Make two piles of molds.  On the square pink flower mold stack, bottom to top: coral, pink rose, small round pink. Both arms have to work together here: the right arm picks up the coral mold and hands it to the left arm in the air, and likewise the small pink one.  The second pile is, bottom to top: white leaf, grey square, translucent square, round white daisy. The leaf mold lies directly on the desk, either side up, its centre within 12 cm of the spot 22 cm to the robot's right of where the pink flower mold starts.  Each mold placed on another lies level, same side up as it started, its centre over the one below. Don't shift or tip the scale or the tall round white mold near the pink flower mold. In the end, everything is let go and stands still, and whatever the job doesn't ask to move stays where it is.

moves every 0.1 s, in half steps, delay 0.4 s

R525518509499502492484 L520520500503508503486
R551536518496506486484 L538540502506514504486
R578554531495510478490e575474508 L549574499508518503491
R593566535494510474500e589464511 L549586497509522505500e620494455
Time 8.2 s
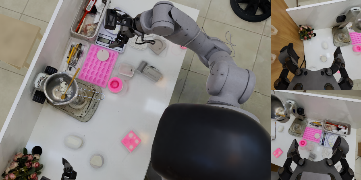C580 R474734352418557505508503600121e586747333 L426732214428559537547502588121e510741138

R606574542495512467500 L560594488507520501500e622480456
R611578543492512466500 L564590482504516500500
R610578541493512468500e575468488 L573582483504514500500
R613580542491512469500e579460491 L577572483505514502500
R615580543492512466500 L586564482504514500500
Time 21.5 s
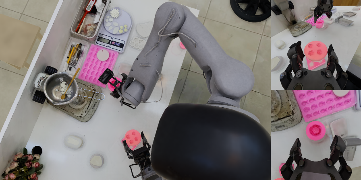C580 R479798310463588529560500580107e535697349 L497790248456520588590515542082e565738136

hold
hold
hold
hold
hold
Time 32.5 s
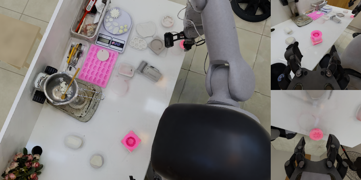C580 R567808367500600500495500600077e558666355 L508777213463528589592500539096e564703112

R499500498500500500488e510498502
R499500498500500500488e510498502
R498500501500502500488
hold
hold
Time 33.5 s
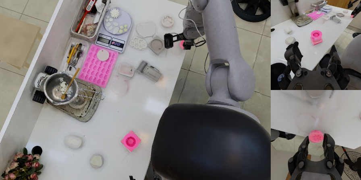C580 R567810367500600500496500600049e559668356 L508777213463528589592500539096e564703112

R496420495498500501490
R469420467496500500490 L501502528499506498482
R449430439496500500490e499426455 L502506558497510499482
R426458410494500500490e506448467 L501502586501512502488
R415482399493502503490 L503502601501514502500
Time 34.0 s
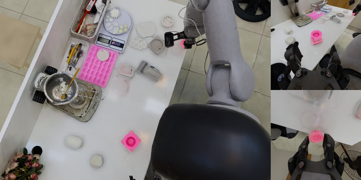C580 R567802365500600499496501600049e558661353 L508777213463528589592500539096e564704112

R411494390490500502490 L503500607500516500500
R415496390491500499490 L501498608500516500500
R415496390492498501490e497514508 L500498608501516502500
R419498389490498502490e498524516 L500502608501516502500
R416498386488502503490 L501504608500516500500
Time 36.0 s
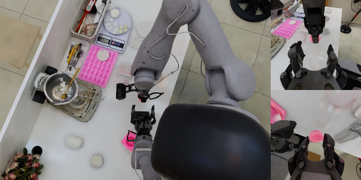C580 R511789294500598479500521598049e538663345 L511785284500534594600500500079e546754155

hold
L500506530
L500512558
L499510561
L498510548
L498508531
L499506524
L498504512500500500460
L500500504500500500460
L498500501500500500469
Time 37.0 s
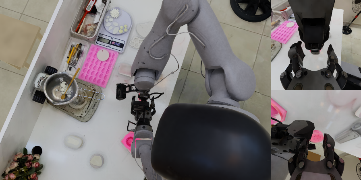C580 R511790294500598479500521598049e538663344 L512787296501534594600500500079e544756164

L500500500500500500486
L500500500500500500486
L502500499500500500486
hold
hold
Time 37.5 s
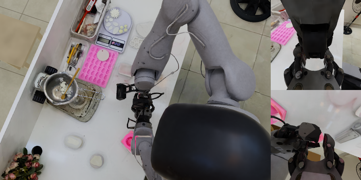C580 R511790294500598479501521598049e538663344 L511787298500534594600500500051e544757167

hold
hold
R498500501500500500516
R498500501500500500516
R500500500500500500513
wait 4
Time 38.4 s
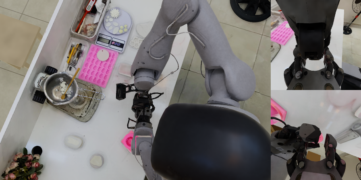C580 R511790294500598479500521598062e538663344 L512787298501535594600500499051e544757167

R501486508
R500472515
R499456535
R500446548503500501500
R500472582506494504530 L497498473
R501502608508488503530 L499496444
R508520629509490501520 L492496412502492506490
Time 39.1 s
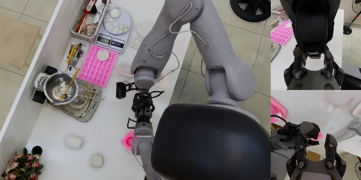C580 R511786295501598479500521598064e541661345 L512787298501534594600500499051e544756166

R510524632509488501505e544514527 L490490398506486510490
R510526634510488502500e542522528 L483484386508480514490
R510526628508490503500 L475478383511476515490
R511524630509488501500 L469478383511474515490
R511524632509488501500 L466482386509474516490
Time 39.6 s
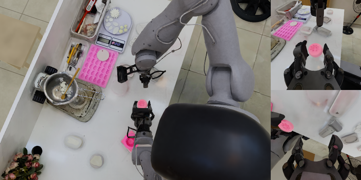C580 R513783319501599484489516598094e551655348 L510785286496532595600503503051e546753155

R512526634509488501500e523534523 L466492404508480514490
R514528633509488501500e522542526 L471504419507484512490
R514532626507488501500 L475514441504486509490
R513532625507488501500 L483520455500490506490
R515532609509490501500 L491514478
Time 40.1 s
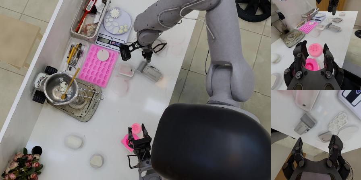C580 R514789351501600492474508596094e557660352 L501779258471519594595516526051e554740133

R512532592507492501500 L496510491
R509528563504494500500 L501504497
R509524548504496500500
R505514522e505520507
R504506509
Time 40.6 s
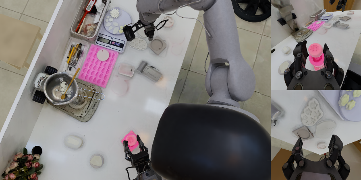C580 R517796380500600498462502592094e558670356 L497781247462514592591521535051e556735127

hold
hold
hold
hold
hold
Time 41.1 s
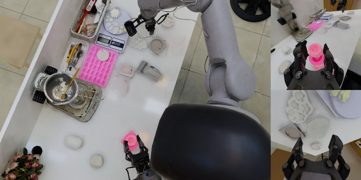C580 R518800388500600500459499591094e558675358 L497781246462514591591521535051e556735127

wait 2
R503514501500514500514 L499516498
R503528501500528500514 L500530496
R503536501499532498509 L499530498
R503536501499532498500 L501520502
R501532502502518499500 L501514502
R502528499502506499500 L501512502
R499522498 L499506503
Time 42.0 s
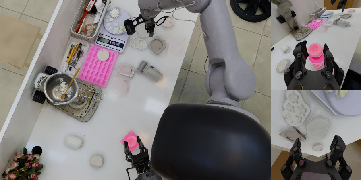C580 R518803388500600500472500596107e557677358 L497785245462515591591521535051e556736128

R498518501
R496510502500500500461 L500498504502500499518
R497504499500500500461 L502498504502500499518
R497500499500500500472 L501500502502500499515
R497500497500500500489
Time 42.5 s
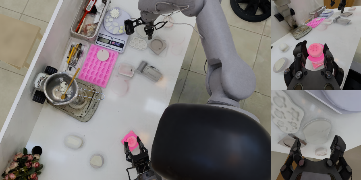C580 R519810388500600500483500599107e554683358 L497788245462515591591521535051e555737129

R497500497500500500489
R497500499500500500489
hold
hold
hold
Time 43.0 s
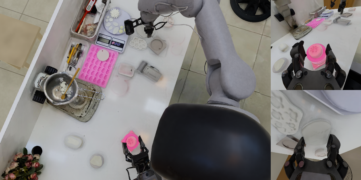C580 R518811388501600500483500599080e554683358 L497788245462514591591521535068e555737129

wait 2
R500482500 L500486500
R500466500 L500472500
R498440496 L503452492498498496500
R501422491 L506440484498498494500
R497432445 L520454448497498488500
R495450405 L528478417495498483500
R498476369e539468499 L538500400494498481500
